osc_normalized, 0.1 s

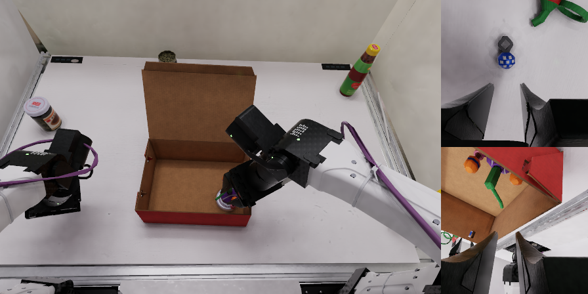R 208 -42 143, 13 21 -97, -86 -46 -22, 24. L 231 348 61, 12 55 -82, 94 20 27, 37. Camera -1 5 702, 51 -4 -86, -2 -100 4

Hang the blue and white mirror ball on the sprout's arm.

[0.000, 0.000, 0.000, 0.000, 0.000, 0.000, 0.45, -0.002, 0.026, -0.033, 0.000, 0.002, 0.009, 0.17]
